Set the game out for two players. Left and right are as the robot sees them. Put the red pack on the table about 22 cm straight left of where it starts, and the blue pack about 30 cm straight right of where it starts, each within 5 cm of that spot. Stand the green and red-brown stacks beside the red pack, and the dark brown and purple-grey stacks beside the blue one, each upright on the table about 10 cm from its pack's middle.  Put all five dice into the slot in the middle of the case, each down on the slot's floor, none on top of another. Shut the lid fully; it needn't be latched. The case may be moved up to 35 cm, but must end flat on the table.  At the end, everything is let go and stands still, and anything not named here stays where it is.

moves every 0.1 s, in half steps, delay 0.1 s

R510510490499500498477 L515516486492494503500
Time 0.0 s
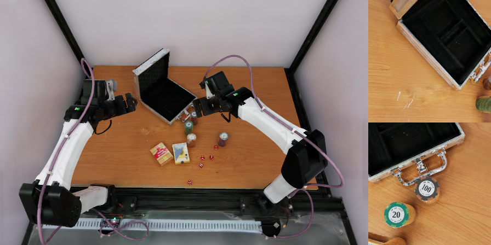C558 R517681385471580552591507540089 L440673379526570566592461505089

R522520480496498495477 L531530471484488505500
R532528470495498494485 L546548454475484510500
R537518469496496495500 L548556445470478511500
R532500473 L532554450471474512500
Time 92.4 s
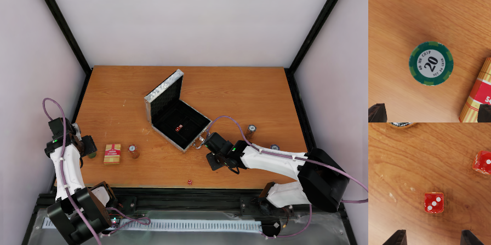C558 R527723343484592535589498545033 L395704346481591537588499547058

R484522525504498505500
R484520522504496505500
R486520518502496503500
R488520517
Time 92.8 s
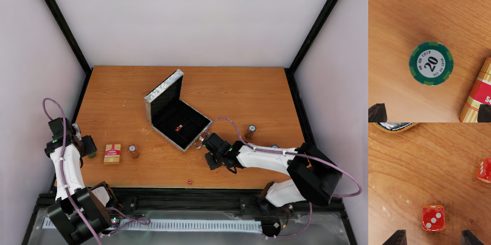C558 R526726346484592536590499544033 L395704346481591537588499547058

R489520516
R489516516
R491512512
R492508509
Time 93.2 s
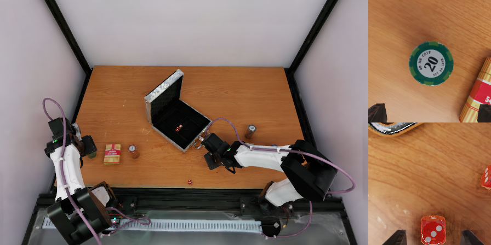C558 R526728347484592536590499544033 L395704346481591537588499547058

R493504508
R495506506
R495506506
R494504505
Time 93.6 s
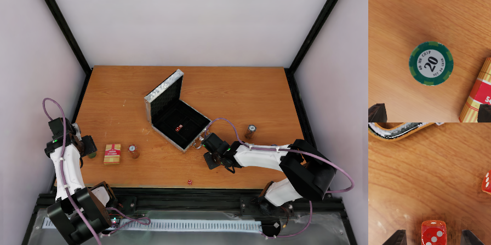C558 R525728347483592537590499544033 L395704346481591537588499547058

R494504502
R496500501
hold
hold
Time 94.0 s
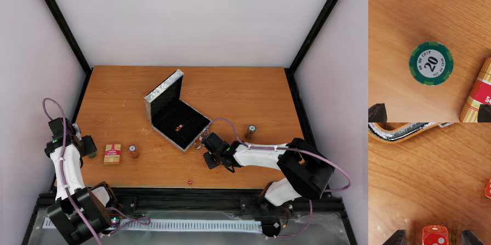C558 R525729348483592536589499546033 L395704346481591537588499547058

hold
hold
R500498500500500500467
R500498500500500500467
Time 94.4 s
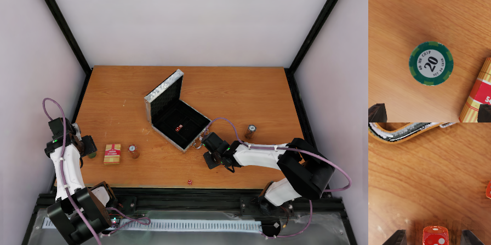C558 R525729348482592536589499546018 L395704346481591537588499547058

R500498500500500500482
R500498500500500500487
R500498500500500500487
R500498500500500500487
R498472504
R493446508
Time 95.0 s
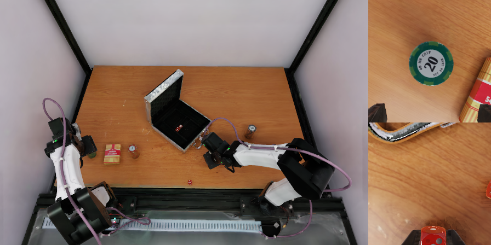C558 R525729347482592536589499546014 L395704346481591537588499547058

R475416532501494502490
R454392558504488502490
R447416572502482499490
R450454566496478495490
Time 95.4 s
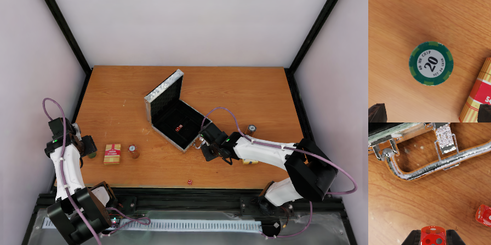C558 R518713357477589539588501548014 L395704346481591537588499547058

R457494556491474489490
R475508532490478490490
R465500540495478494490
R455494550499478498490
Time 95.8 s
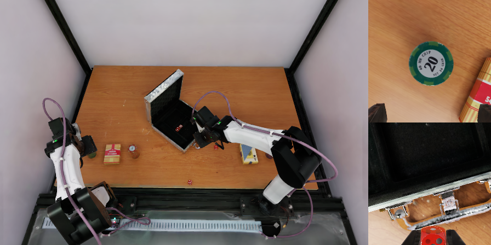C558 R513713365478591534583499556014 L395704346481591537588499547058

R445494566499476498490
R456498552499480498490
R457500549497478500490
R457500549497478500490
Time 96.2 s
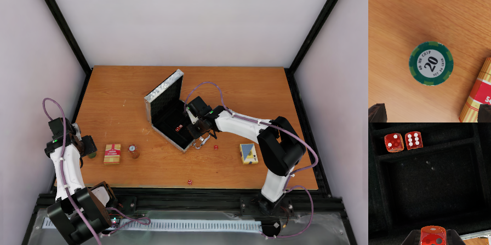C558 R506713375475591533578499563014 L395704346481591537588499547058

R447500559497476500490
R457502549497480500490
R466512534496482498490
R474516522496486498490
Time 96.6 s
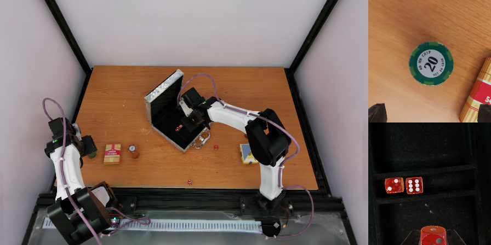C558 R499714384472591530572499569014 L395704346481591537588499547058

R476518521497488500490
R480518520497490500490
R482514516497492500490
R482508516500492500490
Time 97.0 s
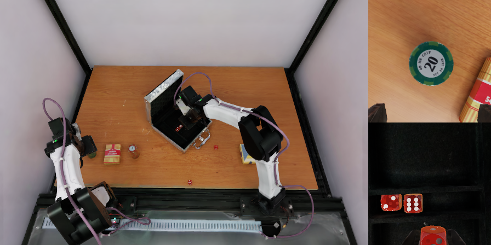C558 R496718387472592528569499573014 L395704346481591537588499547058

R484506515498494501490
R484508512498494501490
R485508514
R487508513
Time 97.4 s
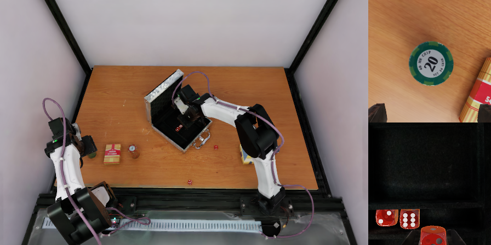C558 R495719389471592528567499574014 L395704346481591537588499547058

R489504509
R491500505
R494496502
R494496502
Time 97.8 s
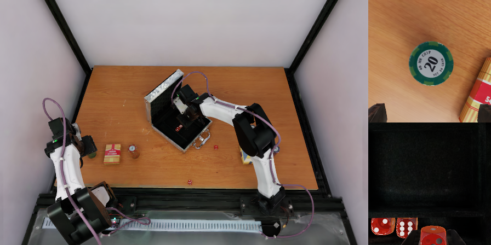C558 R494720390471592527567499574014 L395704346481591537588499547058

R494496502
R494496502
R494496502
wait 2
R502504496
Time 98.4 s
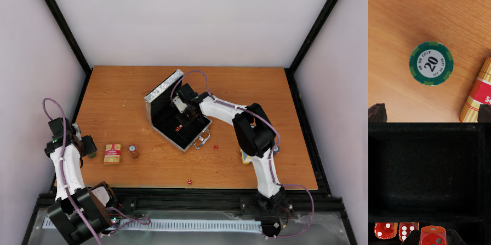C558 R493719390470592527566500575014 L395704346481591537588499547058

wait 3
R502504499
R502508499
R502512499499498498490
R503516498
R503520498498498497490
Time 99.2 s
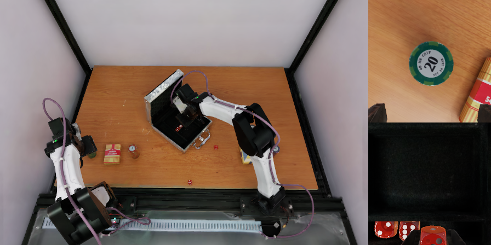C558 R493720390470592526566500575014 L395704346481591537588499547058

R503520498
R503520498498500497490
R503518498
R503518498498500497490
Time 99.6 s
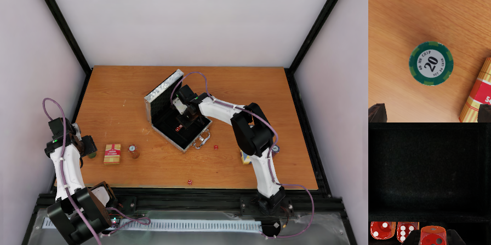C558 R494722390471593525566500575014 L395704346481591537588499547058

R503518498
R503516498
R502510499
R502508499
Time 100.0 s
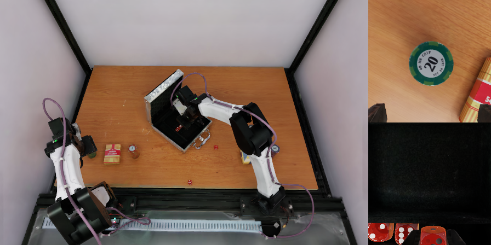C558 R494724390472593524566500575014 L395704346481591537588499547058

R502508499
R502508499
R502508499
R502508499
R502506499
R502504499
R502504499
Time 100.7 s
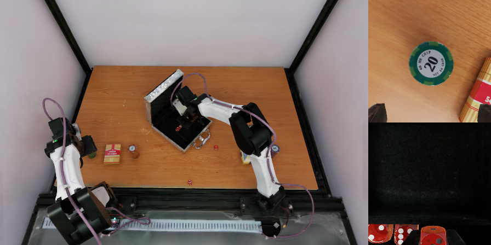C558 R494724390472593524566500575014 L395704346481591537588499547058

R502504499
R502502499
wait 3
R502502499497500500514
R502500499497500500513
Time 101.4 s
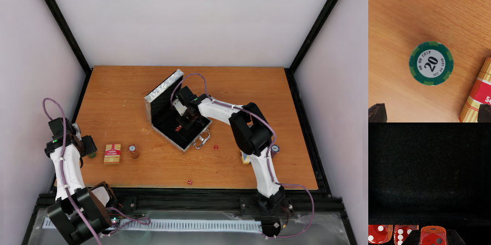C558 R494724390472593524566500575014 L395704346481591537588499547058

R500500497497500500512
hold
hold
hold
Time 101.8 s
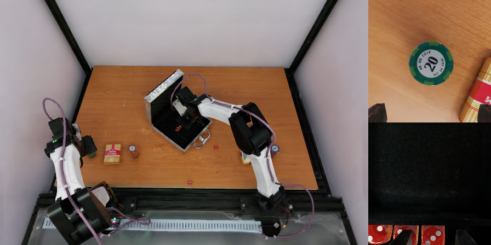C558 R494725390472593524566500575026 L395704346481591537588499547058

R502486499
R502474499
R522454480500510500500
R542438462501518502500
R563436444504530502500
R574438435504542502500
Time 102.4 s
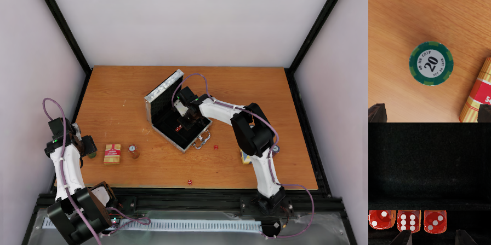C558 R499722384475594522568501573026 L395704346481591537588499547058

R555446457509540505500
R553460464511544507500
R553472461512546506500
R544476466512542506500
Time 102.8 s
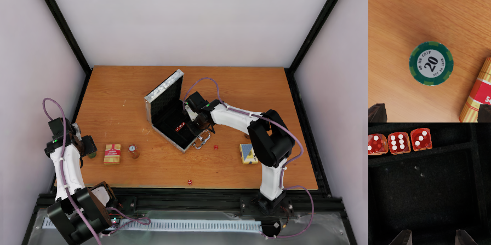C558 R510719375481595525580500559026 L395704346481591537588499547058

R544468466515544509500
R544466468517548509500
R541472471516544508500
R544474468516546508500
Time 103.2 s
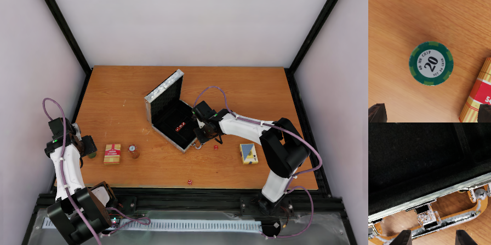C558 R517718368486595529589499546026 L395704346481591537588499547058

R544476471516544508500
R548482468513544507500
R532480483513534507500
R524484489512528506500
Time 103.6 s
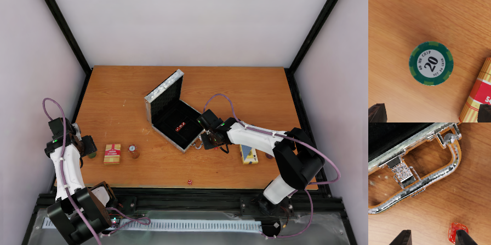C558 R524717361491594534595498530026 L395704346481591537588499547058

R523492490511524504500
R526498485510522503500
R523494487511520504500
R515490493511518504500
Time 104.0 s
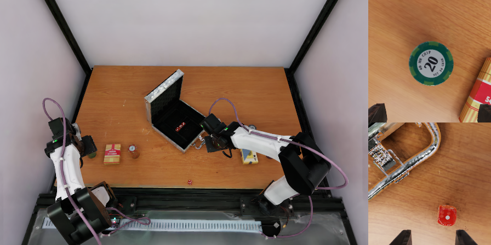C558 R529718358495594535598498520026 L395704346481591537588499547058

R512488496511516504500
R512490496511516504500
R514492495511516504500
R514492495511514504500
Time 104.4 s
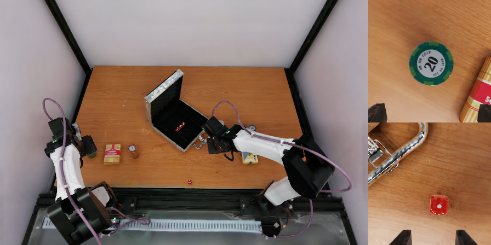C558 R531719356496593536599498515026 L395704346481591537588499547058

R508490501511512504500
R504488505511510504500
R501486507512508503500
R501486507511506501500
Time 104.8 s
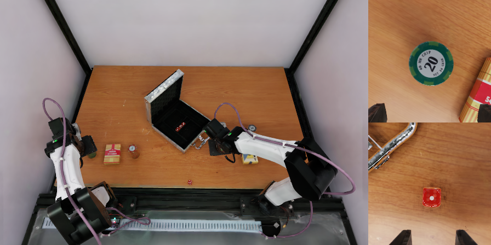C558 R532719355497593536599498512026 L395704346481591537588499547058

R501486507510506503500
R501488507510504503500
R501488507510504503500
R499492506507502502500
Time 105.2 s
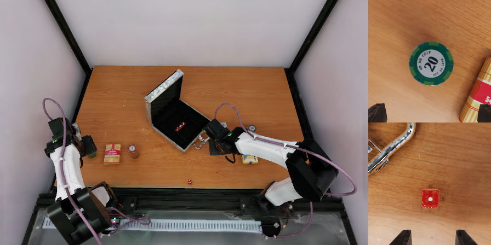C558 R532718355498592539599498511026 L395704346481591537588499547058

R496496505
R497500502
hold
hold
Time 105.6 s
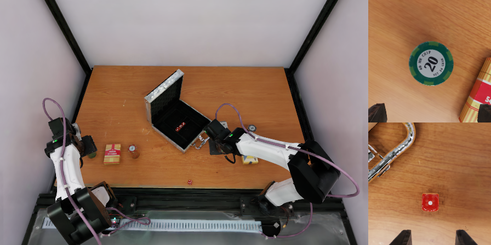C558 R532717356497591541599499510026 L395704346481591537588499547058

hold
hold
R498520507499502498507
R495536514500502500507
R495546516499504498505
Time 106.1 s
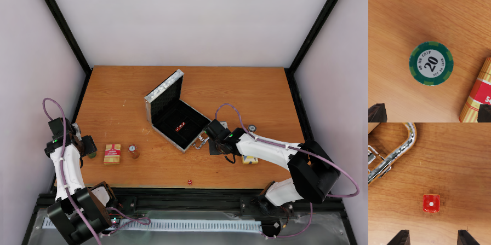C558 R531718356497591541599499510032 L395704346481591537588499547058

R496546518
R496534521
R496526521
R498524517
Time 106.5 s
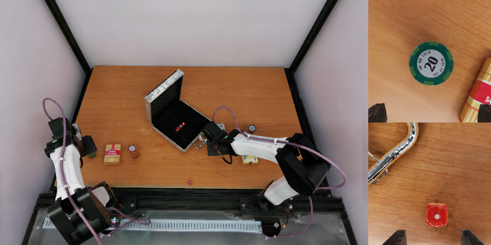C558 R530724358497591541599498510033 L395704346481591537588499547058

R501524514
R503524513
R504524512
R504522512
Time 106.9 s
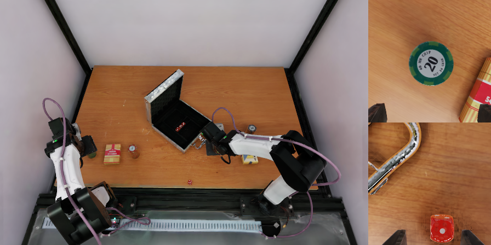C558 R530727359497591541600499509033 L395704346481591537588499547058

R505516509
R505512506
R505508504
R505508504
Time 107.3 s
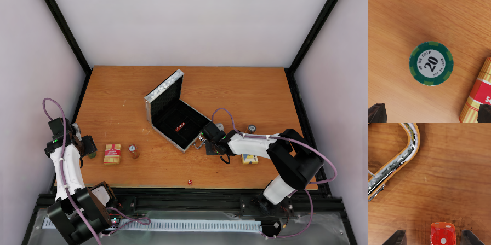C558 R530728360497591542600499509033 L395704346481591537588499547058

R507508502
R507508502
R506508501
R503506500
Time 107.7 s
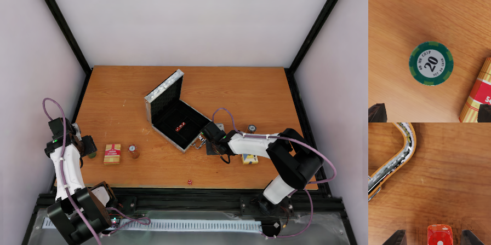C558 R530728360498591541600499508033 L395704346481591537588499547058

hold
hold
hold
hold
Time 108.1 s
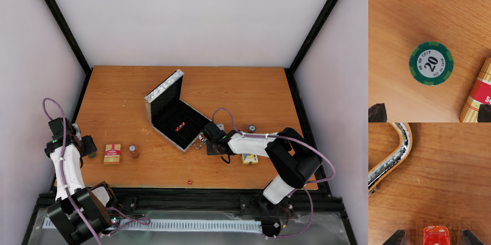C558 R531729360498591541600498509033 L395704346481591537588499547058

R497500500500500503467
R497500500500500503467
R497500500498500501482
R499500498498500501486
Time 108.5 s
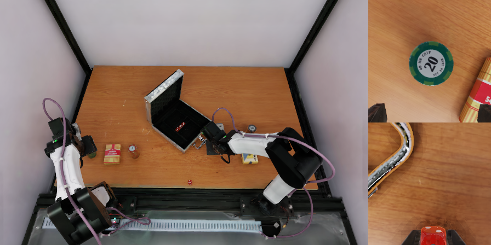C558 R530729360498591541600499509014 L395704346481591537588499547058

R500500497500500500486
R500500497500500500486
R497474502
R494448505
R482412516500498500490
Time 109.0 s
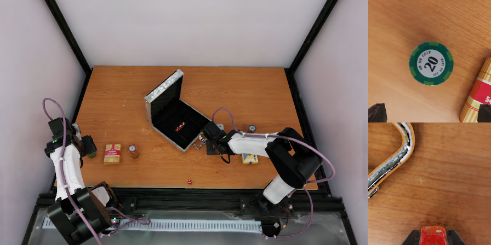C558 R531728360498592540600498509014 L395704346481591537588499547058

R471378531501494502490
R454382546502478503490
R452406545499464498490
R452444545496452495490
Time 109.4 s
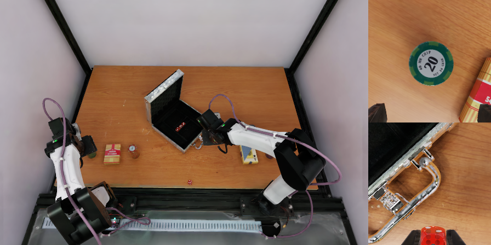C558 R523712368492590543599501515014 L395704346481591537588499547058

R444470546494446492490
R458490530494456492490
R451492535495456494490
R445488543498454497490
